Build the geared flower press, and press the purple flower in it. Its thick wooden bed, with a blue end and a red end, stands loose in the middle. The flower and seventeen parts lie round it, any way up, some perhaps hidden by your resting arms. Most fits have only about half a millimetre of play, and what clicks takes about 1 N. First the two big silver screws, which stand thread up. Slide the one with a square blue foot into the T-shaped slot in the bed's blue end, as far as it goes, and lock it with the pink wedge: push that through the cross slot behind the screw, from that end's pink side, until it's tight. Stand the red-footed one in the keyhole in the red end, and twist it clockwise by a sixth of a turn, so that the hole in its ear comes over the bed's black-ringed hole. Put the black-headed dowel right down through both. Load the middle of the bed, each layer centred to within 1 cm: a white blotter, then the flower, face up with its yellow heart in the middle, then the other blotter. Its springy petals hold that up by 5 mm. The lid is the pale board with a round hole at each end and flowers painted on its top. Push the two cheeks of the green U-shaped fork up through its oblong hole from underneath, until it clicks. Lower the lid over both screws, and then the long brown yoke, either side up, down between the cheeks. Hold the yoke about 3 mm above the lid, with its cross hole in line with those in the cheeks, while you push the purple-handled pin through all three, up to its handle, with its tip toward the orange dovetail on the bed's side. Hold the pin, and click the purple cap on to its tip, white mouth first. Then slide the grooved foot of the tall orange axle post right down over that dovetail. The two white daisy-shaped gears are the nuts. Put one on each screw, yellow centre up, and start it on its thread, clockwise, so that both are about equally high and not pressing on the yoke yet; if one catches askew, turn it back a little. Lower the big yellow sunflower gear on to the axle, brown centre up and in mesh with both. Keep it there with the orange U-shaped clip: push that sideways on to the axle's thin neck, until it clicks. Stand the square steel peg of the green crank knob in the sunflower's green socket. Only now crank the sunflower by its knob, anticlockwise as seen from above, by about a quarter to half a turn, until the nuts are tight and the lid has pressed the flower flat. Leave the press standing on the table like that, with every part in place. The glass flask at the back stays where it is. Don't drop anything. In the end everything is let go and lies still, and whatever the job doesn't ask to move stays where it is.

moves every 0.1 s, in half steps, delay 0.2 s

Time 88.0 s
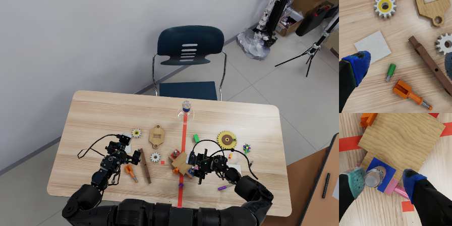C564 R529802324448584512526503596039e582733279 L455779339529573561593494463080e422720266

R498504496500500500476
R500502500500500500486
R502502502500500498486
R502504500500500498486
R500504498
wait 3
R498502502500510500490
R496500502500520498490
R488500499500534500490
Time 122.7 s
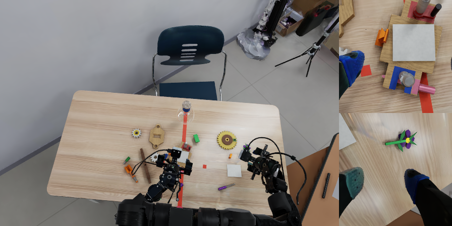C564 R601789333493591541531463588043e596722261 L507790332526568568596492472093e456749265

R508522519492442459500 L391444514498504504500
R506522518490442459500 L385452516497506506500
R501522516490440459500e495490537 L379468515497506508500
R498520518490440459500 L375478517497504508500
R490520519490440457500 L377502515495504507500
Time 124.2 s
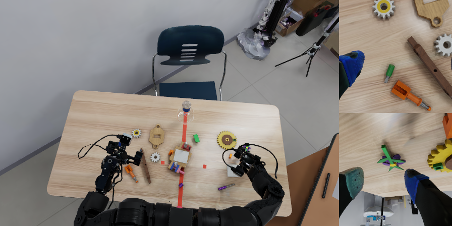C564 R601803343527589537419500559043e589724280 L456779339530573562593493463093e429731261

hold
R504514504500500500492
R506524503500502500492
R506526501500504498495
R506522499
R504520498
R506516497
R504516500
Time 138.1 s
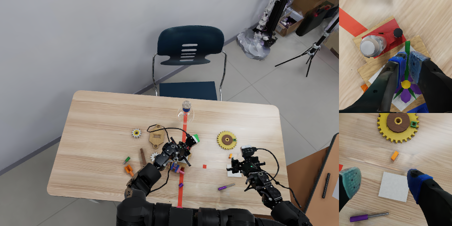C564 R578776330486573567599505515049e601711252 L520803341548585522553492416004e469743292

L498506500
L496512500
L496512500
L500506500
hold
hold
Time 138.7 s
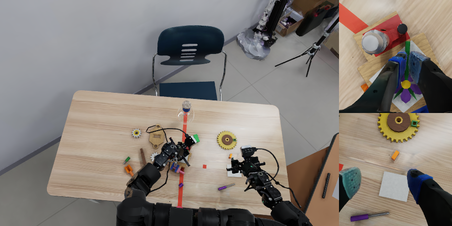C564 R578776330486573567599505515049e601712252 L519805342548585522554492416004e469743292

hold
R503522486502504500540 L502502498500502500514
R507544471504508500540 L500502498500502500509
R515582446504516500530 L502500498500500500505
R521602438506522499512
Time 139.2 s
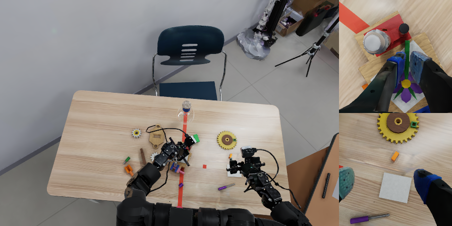C564 R578780328488572569599505513082e600714250 L519806342547585522554492416013e469743292

R517608440502520500500 L492480497
R514600455504516500500 L484462495498496500500
R512568479504510500500 L464450497500490498500
R509548489502506498500 L446448497502486498500e438500481
R508518501e484522495 L421450497506480497537e421496471
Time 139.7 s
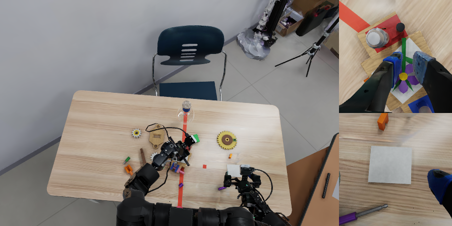C564 R581804316498569572600506497093e594724246 L517799341548585523555492417013e464743290

R503502506 L403452496508476497537
R505496506 L387460494506472497524
L381464494506470497506
L379468493508468497500
L381470492508468497500
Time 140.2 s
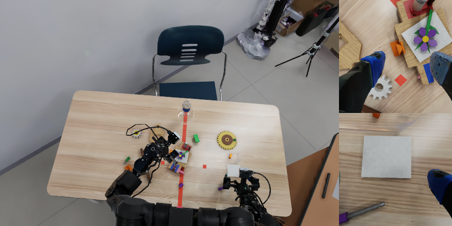C564 R582806317499567574600505497093e591728245 L496786341545581537571493430049e447741282

L379476491506470499500
L377478491506470499500
L379484489506468497500
L379488489506468497500
L404496486504476500500
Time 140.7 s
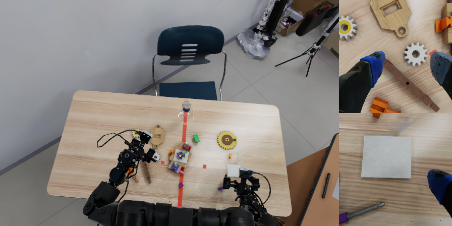C564 R582806317499567574600505497093e591728245 L469779340536575555587493451049e433735269

L429502488502482502500
L463504491498492500500
L484504495
L496500498
hold
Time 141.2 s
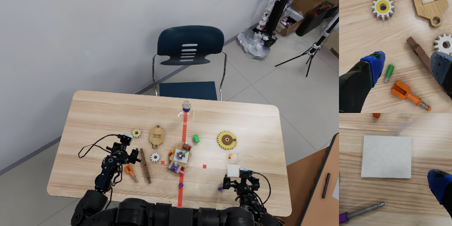C564 R582806317499567574600505497093e591728245 L456779339530573561593493463049e428729262

hold
hold
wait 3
R500506500
R498512502
R498514502500502502500
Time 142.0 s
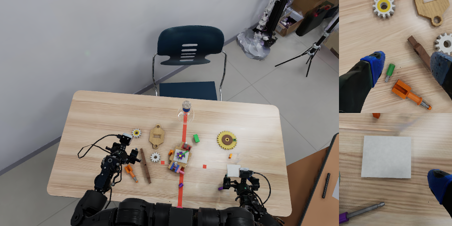C564 R582806317499567574600505497093e591728245 L456779339530574561593494463049e428729262

R499512506
R501512508502502500500
R499514508
R497514506
R499514506500502500500
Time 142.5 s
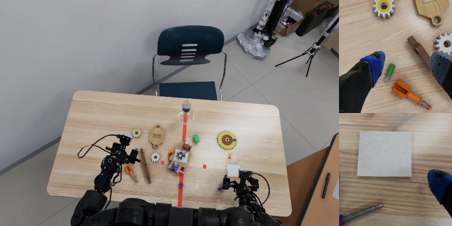C564 R582810317500568574600505495093e589731246 L456779339530574561593494463049e428729262

R499508506
R499510506
R499512508
R499512508
R499508508
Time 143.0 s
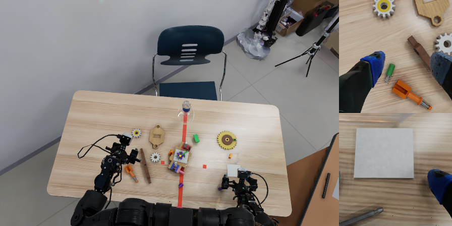C564 R582813318501568573600505494093e587733247 L456779339530574561593494463049e428729262

R499506506
R499508506
R496506502500500500460
R496506500498500502460
R496504498498500502460
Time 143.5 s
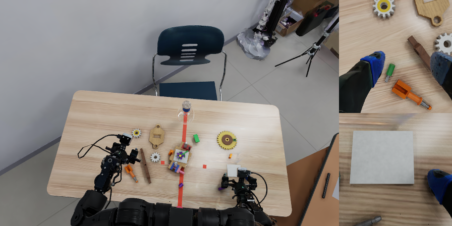C564 R583814320502567575600504494080e586735249 L456779339530574561593494463049e428729262

R494506497498500502460
R494504497498500502460
R494504499498500502460
R494504499
R496504496
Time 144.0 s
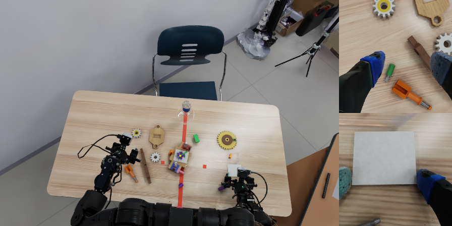C564 R583814320502566575600504494069e586735249 L456779339530574561593494463049e428729262

R498504496
hold
hold
R500476500498498500490
R500450500
R493418507502492498490
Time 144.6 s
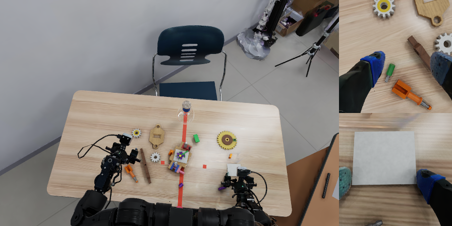C564 R582813320500568573600506494069e588733249 L456779339530574561593494463049e428729262

R483400518506486497490
R464390525506478499490
R452388524506476499490
R436388530508470499490e526450504
R429392532508466499490e519462508
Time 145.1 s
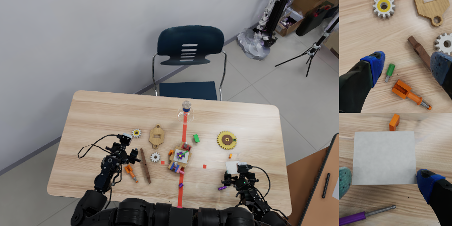C564 R575792321490569571600506508069e596722247 L456779339530574561593494463049e428729262

R419404533508460501490
R413414534508456499490
R407434540510454499490
R401452543510452499490
R397486539506452501490
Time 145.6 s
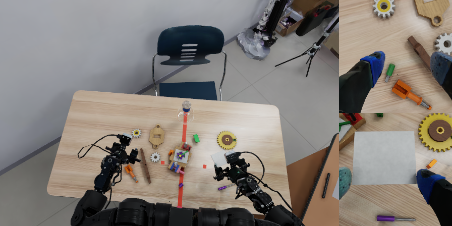C564 R555773327465569564590506542069e597719252 L456779339530574561593494463049e428729262

R401506543508454501490
R413538538506458499490
R417554537506462501490
R433574532504468502490e436550550
R442584529504472502490e434540548
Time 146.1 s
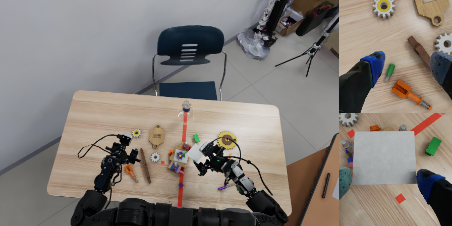C564 R529779333440567544564506577069e587733265 L456779339530574561593494463049e428729262

R460590522502482500490
R474586518502488498490
R489564515
R499542512502498500490
R503516512
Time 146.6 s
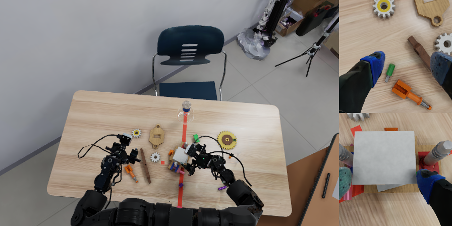C564 R518801336433567533549506587069e574740275 L456779339530574561593494463049e428729262

R505502510
R503494510
R501492510
R501492510
R503492510
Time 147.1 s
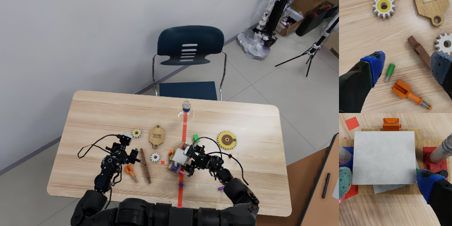C564 R518803336433567532548506587069e571741277 L456779339530574561593494463049e428729262

R503494508
R502496504
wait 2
R504504504
R508510503
R510512505
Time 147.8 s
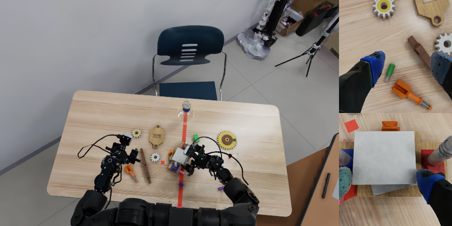C564 R518803337432566534548505588069e571741277 L456779339530574561593494463049e428729262

R504508502
hold
R496500498
hold
hold
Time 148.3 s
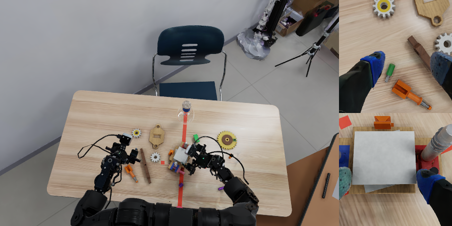C564 R519804338433566534549505587069e571741278 L456779339530574561593494463049e428729262

hold
hold
hold
R500500498500500500514
R500500500500500500509
R502502500498500500506
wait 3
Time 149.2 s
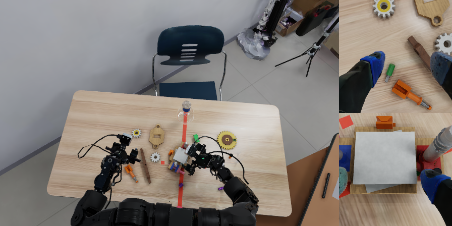C564 R520804338433566533548505587078e571740278 L456779339530574561593494463049e428729262

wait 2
R510484495
R519470490
R536466497500508500500
R548472502500514500500
R566480518500526498465
R579488529498536498465e531484485
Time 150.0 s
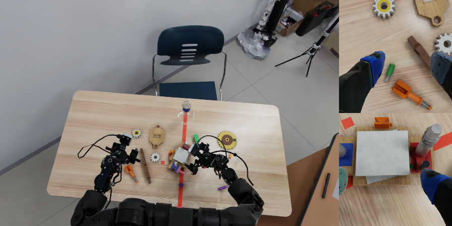C564 R525798338434566536552505585078e576739275 L456779339530574561593494463049e428729262

R574496542498548498479e515494491
R567504550498556496495
R529502560498558500500
R508504564498558500500
R485512558500548502500
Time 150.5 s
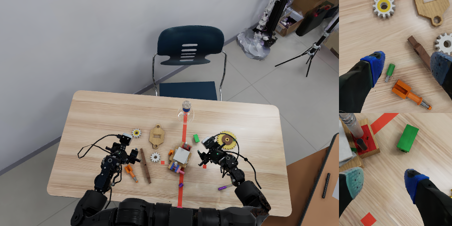C564 R541797351458567561584504554042e577739274 L456779339530574561593494463049e428729262

R479518554500540502500
R481522536498524500500
R486518523500512498500
R499512510500506498500
R504506504
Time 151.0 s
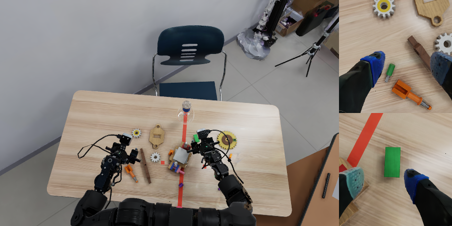C564 R535801361476567570596506528042e565742280 L456779339530574561593494463049e428729262

hold
hold
hold
hold
R499510506500500500487
R497520512502500498487
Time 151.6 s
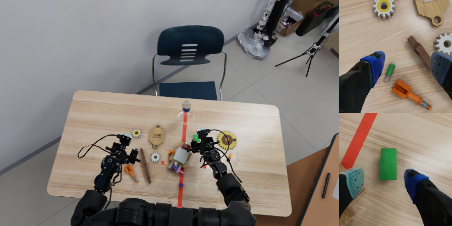C564 R536802362477568570596505527042e563742281 L456779339530574561593494463049e428729262

R497522512500500498493
R501520508
R501516508
R501514506
R500514504
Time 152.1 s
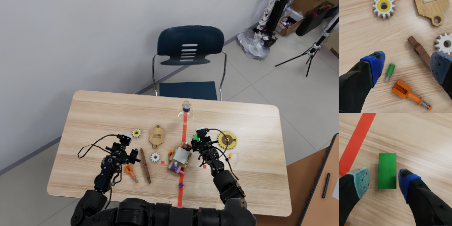C564 R535806365477567570596505526030e559741285 L456779339530574561593494463049e428729262

R500514504
R500516504
R500510502500498498470
R502504500500498498470
R504502500500500498480
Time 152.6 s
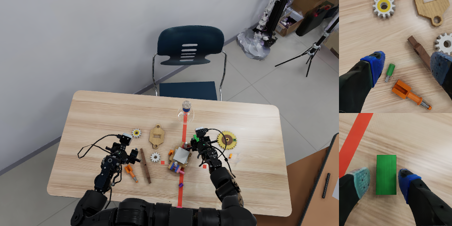C564 R535809366477567570596505527021e555739288 L456779339530574561593494463049e428729262

R504502500500500498480
R502502498500500500480
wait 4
R499478494498500504490 L516490495509508491500
R501456486497500506490 L531482487519518484500
R490432477499500516490 L552476469532532471500
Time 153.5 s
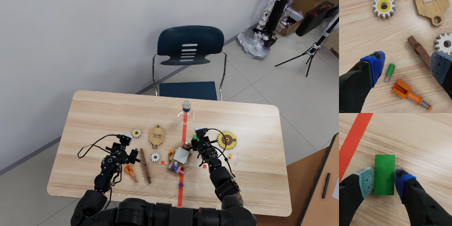C564 R535807366477568570596505527021e557740286 L457778339533571563592492461049e428729260

R477422470500498526490 L567474458539542462500
R468414457499496536490 L570478450539544460500
R469410448498498540490 L570476452540544458500
R467410443498498540490 L573470457542544458500e511518511
R464410439498496542490 L573470459542544458500e513524531
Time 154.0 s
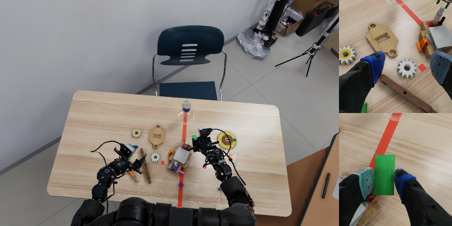C564 R530788357460562567592529528021e568743274 L473769331574529561566489425049e429729255

R464414437496496545490e511508439 L575464461544548458500
R466416437496498545490e503510438 L575460467546546456500
R462416435496498547490 L576460477541540462500
R462418431496496547490 L577462485535534469500e528524570
R464422431496496549490 L560468497526522480500e517510557
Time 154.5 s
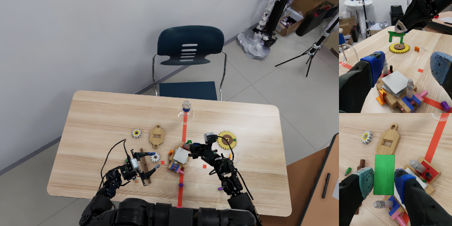C564 R520766341437544564572563528021e572744259 L492763321594479526528504404049e434736262

R462422429496496549490 L544480500513514491500
R469440443497498538490 L520486504508504495500
R478456460498498528490e462508455 L508494501
R490478481499500516490e465510473 Le493490515
R497490494501500506490 Le493490515
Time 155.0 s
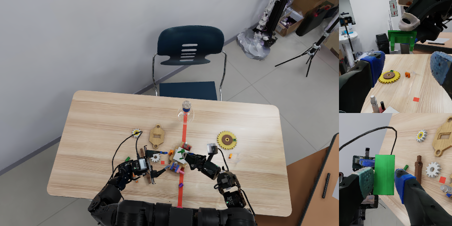C564 R513750326424521561545586526021e571744247 L501758321594468513519514403049e437738271

hold
hold
hold
hold
hold
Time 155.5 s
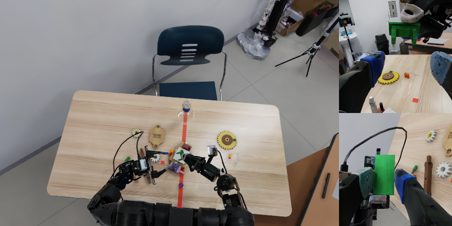C564 R512748326423518562542587526021e568745244 L501758321594467513518514403049e437738272

hold
hold
L508500501502500498500
L516500505
L529496506504500496500
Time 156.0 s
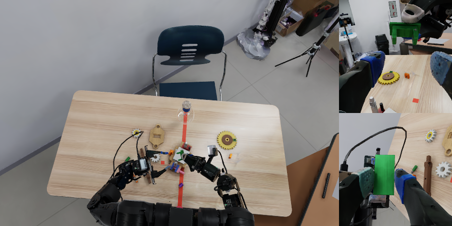C564 R512748326423518562542587526021e568745244 L501758321594467513519515403049e437738272

L535494505504500496500
L528494504e506500520
L522492504502500498500e500494520
L520492504
L515492507
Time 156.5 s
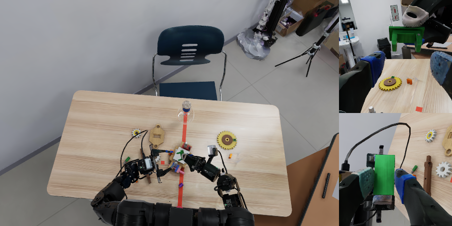C564 R512748326423518562542587526021e568745244 L508757322593465513519516403049e439739274

L512494503
L514494501
L518492500
L518492500e501496514
L512492501e497492516
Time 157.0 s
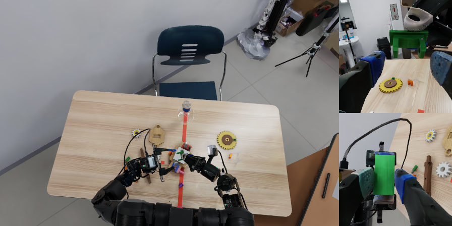C564 R512748326423518562542587527021e568745244 L510756324593466513519517403049e439739276

L506496497500502498460
L500498500502500500460
L502502500500500500464
L502500500500500500466
L502500500500500500466
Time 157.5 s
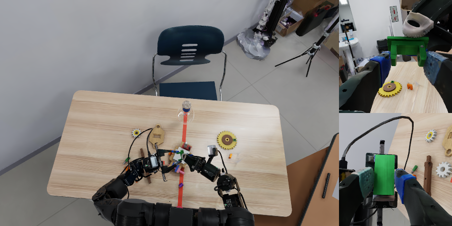C564 R512748326423518562542587527021e568745244 L512755324592464512519516403034e439738278

L500500500500500500466
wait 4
R500500500500500500517
R500500500500500500517
R500500500500500500514
hold
hold
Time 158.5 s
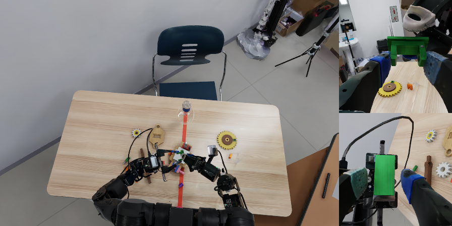C564 R512748326423518562542587527037e568745244 L512755324593464512519516403034e439738278

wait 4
R513498489
R524496480
R522498482
R519498484e482500479
R517496484e474504480
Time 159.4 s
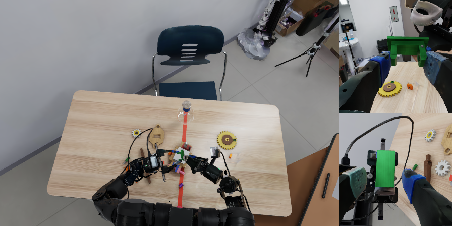C564 R516747323423518562542587527037e569744241 L512755324593464512519516403034e439738278

R517496488
R513496491
R511496491
R513498491e477504490
R513500491e469506491
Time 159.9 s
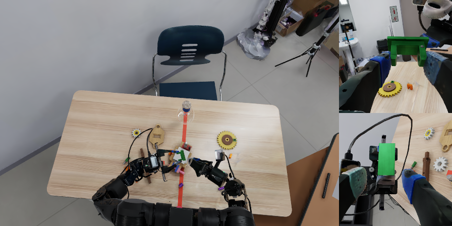C564 R519746320423518562542587527037e566744238 L512755324593464512519516403034e439738278

R510498495
R506500497
hold
hold
hold
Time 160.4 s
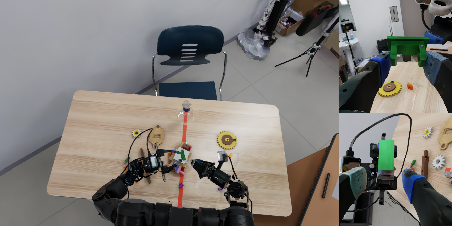C564 R521746319423518561542587527037e564744236 L512755324593464512519516403034e439738277

R522510502499500488513 L482514498489496511490
R543520506498502478513 L463526495480492520490
R580538515499504462507 L431548490463486537490
R604554519497506448500e529494515 L409562490452480550490
R619562526499510440500e528494518 L394566487449476557490
